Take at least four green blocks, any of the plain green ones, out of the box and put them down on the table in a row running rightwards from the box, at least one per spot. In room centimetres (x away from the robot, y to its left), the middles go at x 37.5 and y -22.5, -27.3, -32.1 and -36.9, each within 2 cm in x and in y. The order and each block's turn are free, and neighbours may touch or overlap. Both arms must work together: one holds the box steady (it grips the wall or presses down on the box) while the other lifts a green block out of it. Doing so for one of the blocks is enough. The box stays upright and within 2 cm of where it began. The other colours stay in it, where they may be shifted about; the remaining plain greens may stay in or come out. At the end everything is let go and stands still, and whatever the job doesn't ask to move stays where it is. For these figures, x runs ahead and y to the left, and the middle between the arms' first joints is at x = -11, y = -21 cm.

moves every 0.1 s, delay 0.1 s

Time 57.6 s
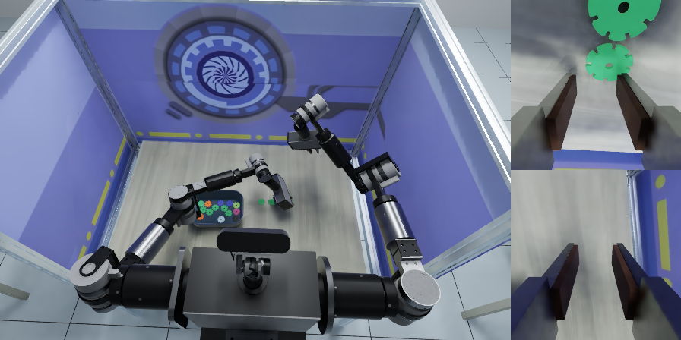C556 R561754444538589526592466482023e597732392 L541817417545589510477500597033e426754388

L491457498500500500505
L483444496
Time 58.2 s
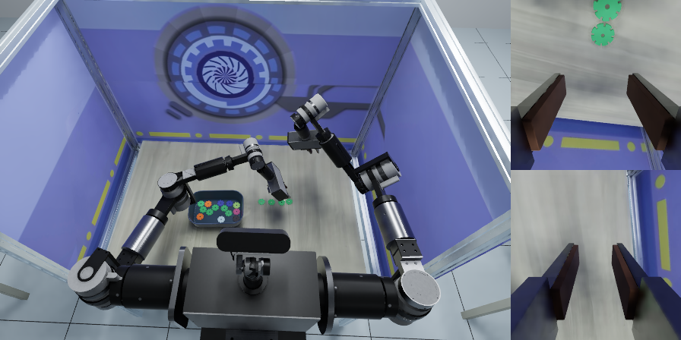C556 R561754444538589526592466482023e597732392 L534793415545589510477500597044e419741394

hold
hold
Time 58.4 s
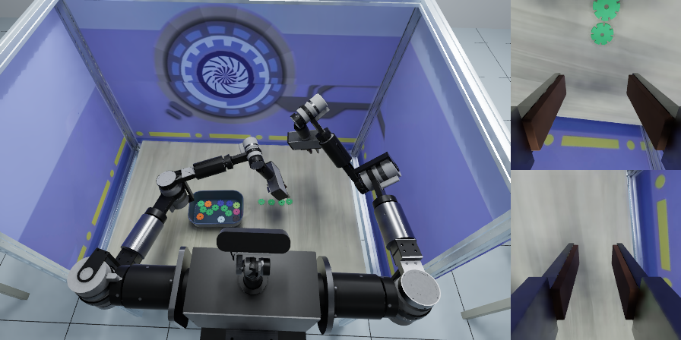C556 R561754444538589526592466482023e597732392 L533792415545589510477500597044e418740394

hold
hold
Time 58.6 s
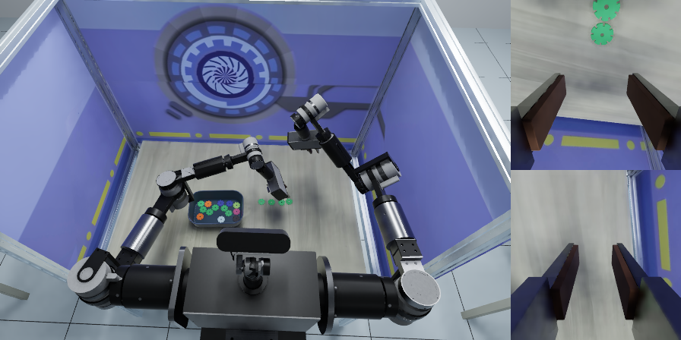C556 R561754444538589526592466482023e597732392 L533792415545589510477500597044e418740394

hold
hold
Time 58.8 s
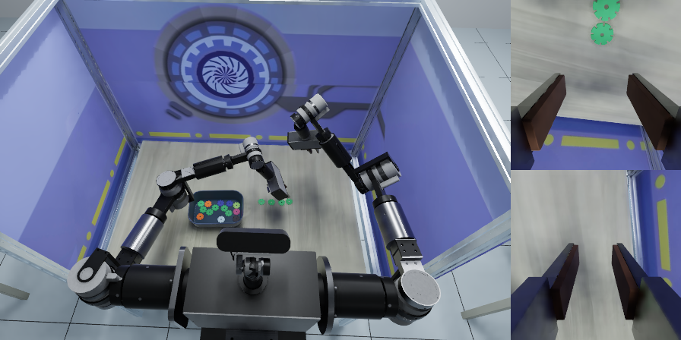C556 R561754444538589526592466482023e597732392 L533792415545589510477500597044e418740394

hold
hold
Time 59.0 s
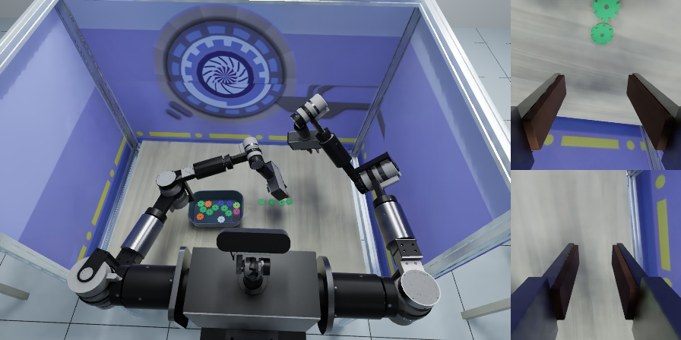C556 R561754444538589526592466482023e597732392 L533792415545589510477500597044e418740394

hold
hold
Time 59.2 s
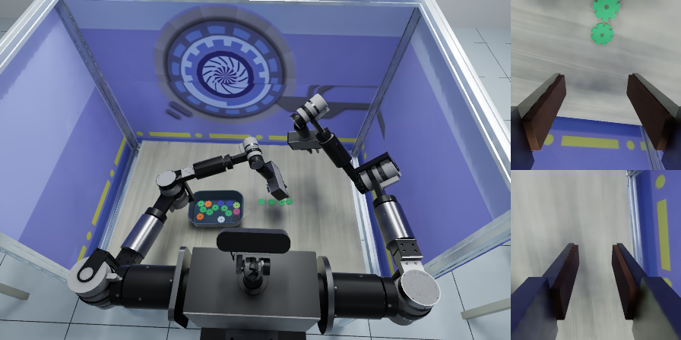C556 R561754444538589526592466482023e597732392 L533792415545589510477500597044e418740394

hold
hold
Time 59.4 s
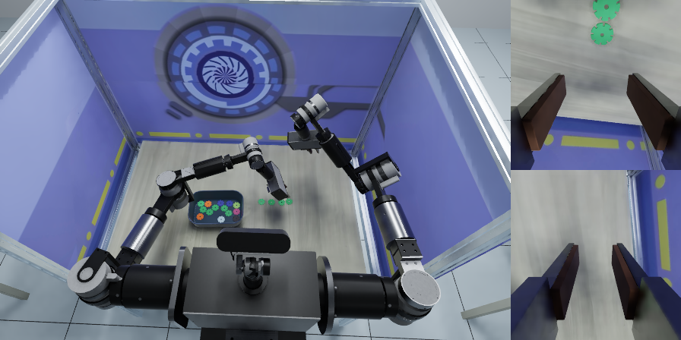C556 R561754444538589526592466482023e597732392 L533792415545589510477500597044e418740394

hold
hold
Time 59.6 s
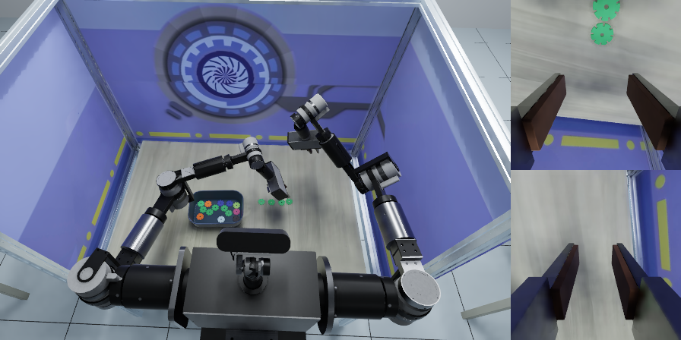C556 R561754444538589526592466482023e597732392 L533792415545589510477500597044e418740394

done
